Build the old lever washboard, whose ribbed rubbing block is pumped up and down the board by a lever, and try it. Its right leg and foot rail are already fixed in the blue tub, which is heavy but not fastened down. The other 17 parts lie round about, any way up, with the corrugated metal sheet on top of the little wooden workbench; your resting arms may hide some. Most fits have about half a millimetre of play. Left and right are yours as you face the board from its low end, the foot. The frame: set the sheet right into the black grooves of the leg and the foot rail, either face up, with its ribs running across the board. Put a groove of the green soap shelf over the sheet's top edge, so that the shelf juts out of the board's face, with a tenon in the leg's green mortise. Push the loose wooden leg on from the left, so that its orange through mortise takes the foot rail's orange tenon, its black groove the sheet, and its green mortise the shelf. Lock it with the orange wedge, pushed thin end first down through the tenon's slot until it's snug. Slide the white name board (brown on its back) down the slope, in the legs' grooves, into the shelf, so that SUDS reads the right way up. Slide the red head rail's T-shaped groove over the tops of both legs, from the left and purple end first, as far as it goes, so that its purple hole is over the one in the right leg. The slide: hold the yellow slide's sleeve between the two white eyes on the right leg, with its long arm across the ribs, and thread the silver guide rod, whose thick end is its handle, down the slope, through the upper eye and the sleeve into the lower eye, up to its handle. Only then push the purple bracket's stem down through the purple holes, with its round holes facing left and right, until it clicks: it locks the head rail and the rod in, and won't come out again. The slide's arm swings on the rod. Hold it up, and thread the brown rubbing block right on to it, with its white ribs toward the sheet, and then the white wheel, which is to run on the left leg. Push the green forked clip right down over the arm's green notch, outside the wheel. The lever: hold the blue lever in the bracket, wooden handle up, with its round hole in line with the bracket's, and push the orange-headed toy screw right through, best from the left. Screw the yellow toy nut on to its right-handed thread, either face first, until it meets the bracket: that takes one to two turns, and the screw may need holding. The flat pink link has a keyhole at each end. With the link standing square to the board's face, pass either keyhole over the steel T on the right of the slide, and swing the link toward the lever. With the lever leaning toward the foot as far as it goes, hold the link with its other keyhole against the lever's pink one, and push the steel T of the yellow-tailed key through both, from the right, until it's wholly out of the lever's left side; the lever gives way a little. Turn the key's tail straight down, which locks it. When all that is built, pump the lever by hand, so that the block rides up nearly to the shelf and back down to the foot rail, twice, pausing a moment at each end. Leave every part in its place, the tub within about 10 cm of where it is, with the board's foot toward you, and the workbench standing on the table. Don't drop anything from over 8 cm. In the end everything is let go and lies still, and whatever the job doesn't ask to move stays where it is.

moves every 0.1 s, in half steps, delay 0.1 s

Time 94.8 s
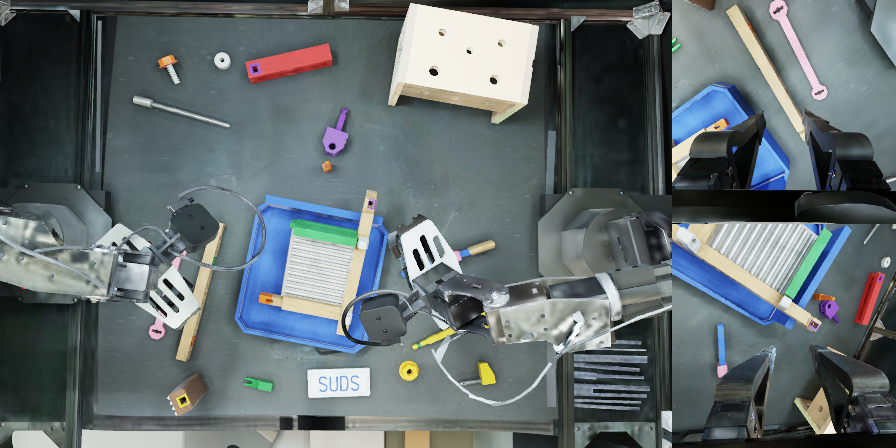C587 R526670251464589527454457578034 L442680236499599488424507565034

R547504497505456494500 L505552478489458517500
R547508500504458493500 L502552478488458518500
R548510501504458493500 L504552480489458517500
R548512501504458493500 L504552480489456517500
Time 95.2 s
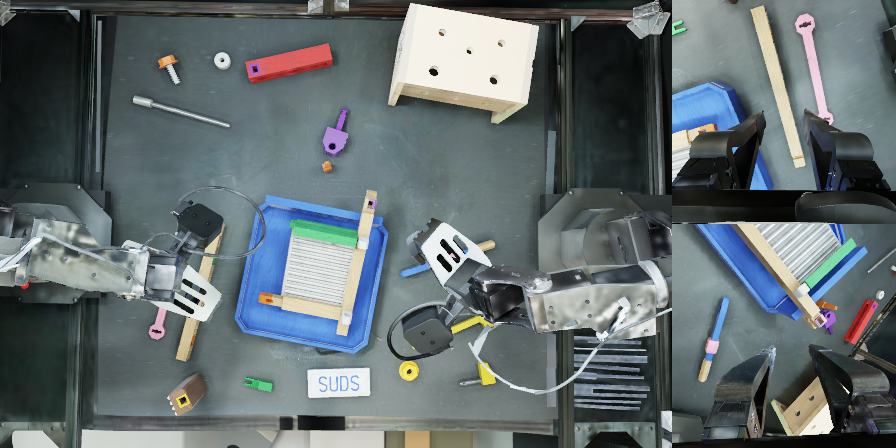C587 R533669252460589520432456559034 L444688232494598481410503543034

R547516500504458493500 L502550478489456517500
R548520498504458493500 L499534489491472511500
R548520498504458493500 L495518496495486506500
R548522498504458493500 L493506502499494504500
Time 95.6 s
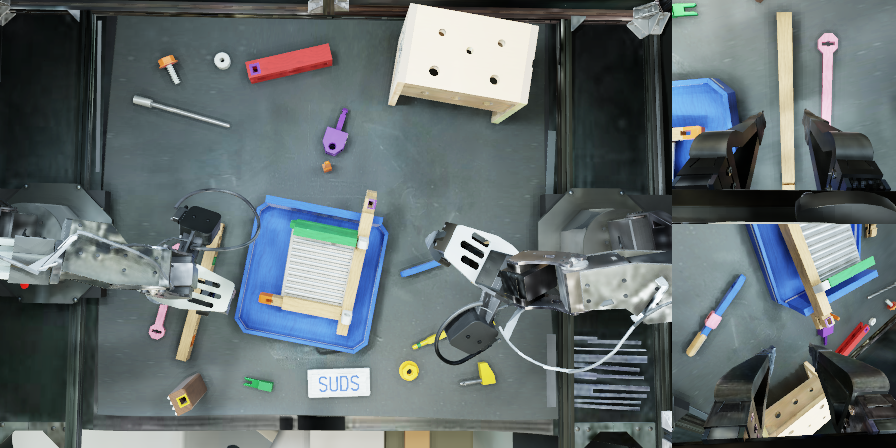C587 R540670252458590513417456536034 L445694229493597475404500527034

R547526500504460493500 L492504504
R545526498502462491500 L492504504
R539526496502468491500 L493504502
R534526497501474493500 L493502502
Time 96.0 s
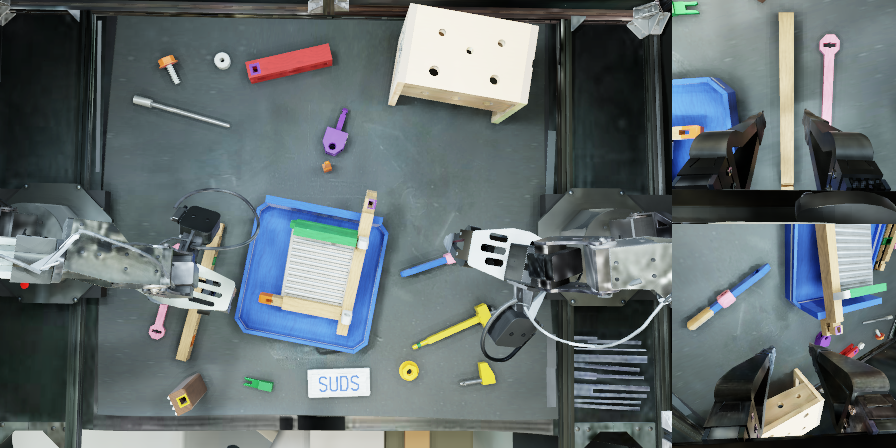C587 R547672253458591506410458512034 L445694229492597475403499526034

R529526496499478492500 L496502502
R527526496499482492500
R524524496499486492500
R524524496499486492500
